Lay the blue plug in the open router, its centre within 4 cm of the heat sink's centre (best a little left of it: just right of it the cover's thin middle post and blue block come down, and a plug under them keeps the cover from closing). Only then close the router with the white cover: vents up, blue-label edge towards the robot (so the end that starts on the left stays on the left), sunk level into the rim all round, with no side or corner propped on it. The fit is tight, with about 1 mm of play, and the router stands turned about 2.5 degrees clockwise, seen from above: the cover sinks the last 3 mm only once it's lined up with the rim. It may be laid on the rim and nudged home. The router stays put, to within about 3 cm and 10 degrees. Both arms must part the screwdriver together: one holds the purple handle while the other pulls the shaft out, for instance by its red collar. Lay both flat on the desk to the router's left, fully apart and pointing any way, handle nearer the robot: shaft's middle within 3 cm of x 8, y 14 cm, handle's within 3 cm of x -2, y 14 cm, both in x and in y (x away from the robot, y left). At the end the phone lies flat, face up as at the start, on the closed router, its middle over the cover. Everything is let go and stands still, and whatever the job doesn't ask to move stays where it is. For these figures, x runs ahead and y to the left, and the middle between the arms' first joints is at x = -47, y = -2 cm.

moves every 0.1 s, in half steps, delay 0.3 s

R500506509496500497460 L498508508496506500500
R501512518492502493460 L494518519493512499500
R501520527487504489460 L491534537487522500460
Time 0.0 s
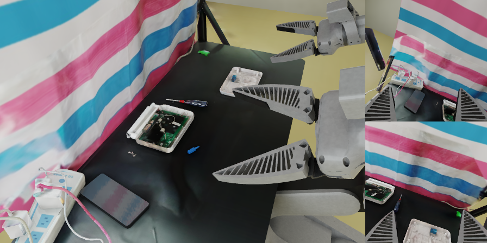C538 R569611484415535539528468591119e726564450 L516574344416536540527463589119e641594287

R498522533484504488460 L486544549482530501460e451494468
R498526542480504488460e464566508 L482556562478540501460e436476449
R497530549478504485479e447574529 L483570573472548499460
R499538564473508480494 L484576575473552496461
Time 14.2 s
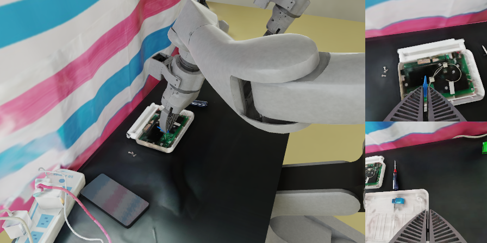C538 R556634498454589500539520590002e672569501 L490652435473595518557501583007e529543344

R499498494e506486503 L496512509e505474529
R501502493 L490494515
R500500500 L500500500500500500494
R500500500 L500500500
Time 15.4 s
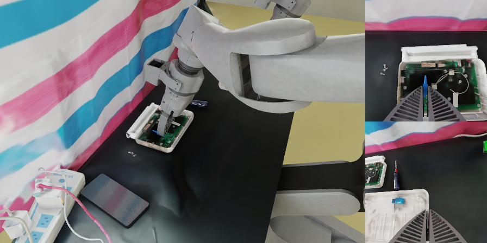C538 R557634497454589500539521590002e673568501 L487657436471595514546501589007e530540351

R498498501 L498498505
R497496499 L498496505501498502494
R496494497 L498496508
R496494497 L497494511501498502494e502470517
R498496496 L496496509501498502494e504462520
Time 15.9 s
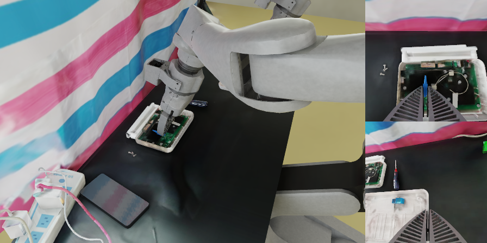C538 R557634498454589500539520590002e673568501 L487656437470595514546501589007e530540351

R498496496 L492488511
R498496496 L496490509503498501514
R496496497 L499498503503498501510
R497498499 L501500502502498499508
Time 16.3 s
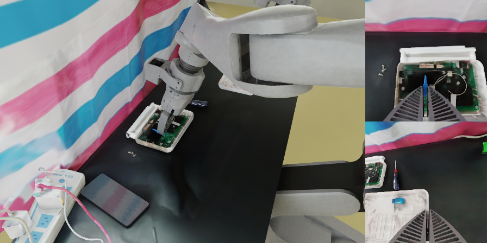C538 R556633498454589500539520590002e673567501 L487656438469594514545501589007e531536354

Le500492504
hold
hold
hold
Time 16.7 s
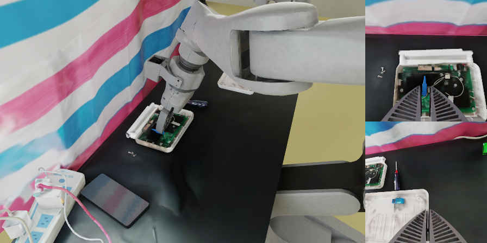C538 R556633498454589500539520590002e673567502 L487655439469594515544501590016e531535354

hold
hold
hold
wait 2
R498492492501498506498 L503490496
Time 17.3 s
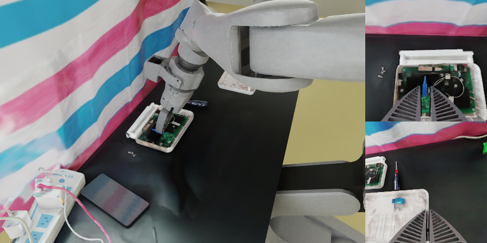C538 R556633497454589500539520590002e673567501 L486655439469594515544500590016e531535354

R496486484500494512498 L504478495
R495478471498488522498 L511454487505502497540
R493470458497484531498 L521434484511502492540e490440444
R493466445493480538498e551584427 L532418471523504483540e491430405
R492460439492476541498e550578416 L536400469531508478540
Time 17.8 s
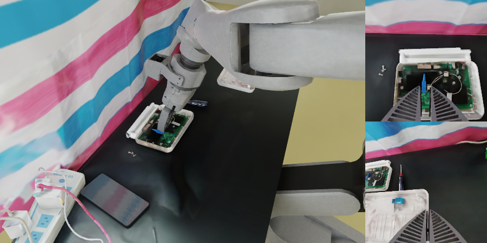C538 R554630496448585499535523591002e675572498 L488652439470594516545499589025e530532351

R498464437492478541498 L550400457538510470540
R495462441491480539498 L559406454544512464540
R494458442492480541498e564522424 L563410448548512463525
R489452447493478542498e574498435 L564410447547510461510
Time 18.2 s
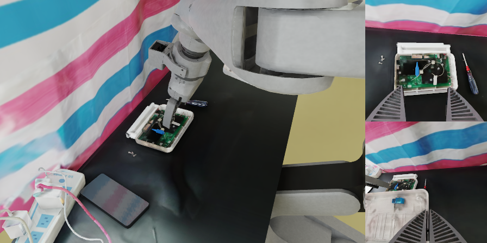C538 R550620486427567487513532594002e683587485 L498637435486593534548477585088e530523333

R493452440494476544498 L566416446545512462500
R490450439495476549498 L564418447545512462500e535540422
R487446443494478551498 L566420446544512460500e530548438
R485442447492476552498 L573434442542512459500
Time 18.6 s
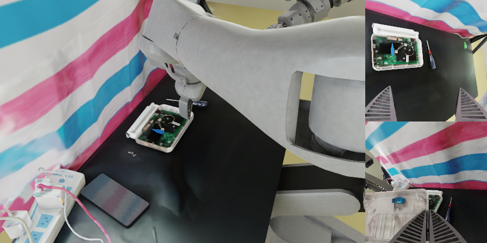C538 R548609474413541471486536592002e692595469 L513616429514575564543437564119e535523307

R483438448495476553498 L576434443542512459500
R480432451497478557498 L574426448543514458500
R479430450497476557498 L566436455539512463500
R479432452496476555498 L559446461534510466500
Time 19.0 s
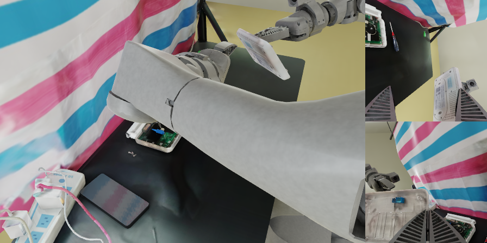C538 R545598460412506453457531584002e693599459 L528596420538542582527410533119e540530295

R480438459497480549498 L543464470523508476500
R481446465498484542498e415524507 L530480479514506483500
R485462476498490530498e444510519 L517492489505502493500
R491474487500494521498 L508502493
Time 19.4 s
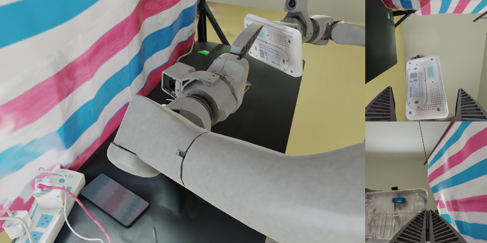C538 R543587449425475439435516574002e679608455 L539582413550509586508400506119e543537292

R494486494501496511498 L500502496
R498492501 Le497492504
Le496492505
L496498500
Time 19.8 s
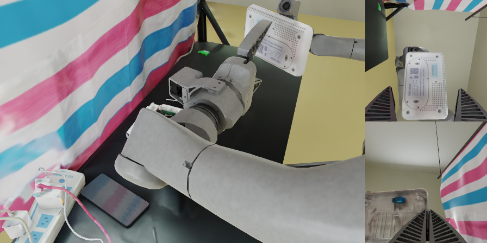C538 R540579442438458434426501568002e666611456 L543579411553500585501400500119e543539291

hold
hold
hold
hold
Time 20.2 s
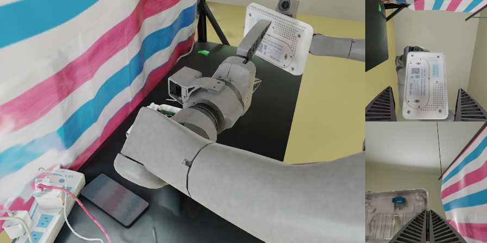C538 R540578442439457433426501567002e665612457 L543579411553500585501400500119e543538291

hold
hold
L506500506
L509500513
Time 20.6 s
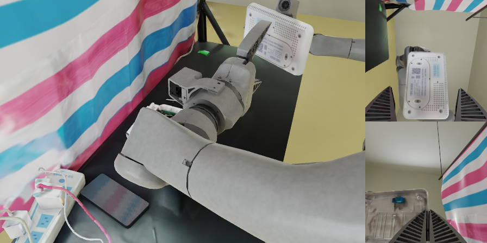C538 R540578442439457433426500567002e665612457 L543580411553501585501400500119e543538291

L516496525500502500500
L524496535
L529494541500502500500
L529496541497502499500
